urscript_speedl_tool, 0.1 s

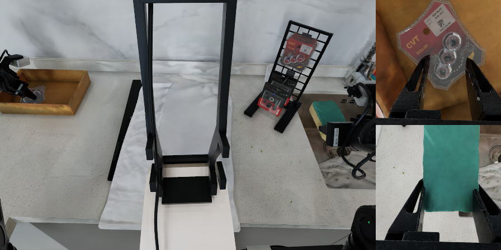R 339 402 338, 2 67 74, 100 -3 0, 46. L -536 558 604, 13 92 38, 93 2 -36, 40. Camera 579, 2 76 65, 100 -2 0

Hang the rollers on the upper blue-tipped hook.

speedl(in_tool([0.000, 0.000, 0.000, 0.00, 0.00, 0.00]), a=5) # right
rq_move(254) # right
speedl(in_tool([0.003, -0.006, 0.005, -0.01, 0.04, -0.04]), a=5) # left
rq_move(153) # left
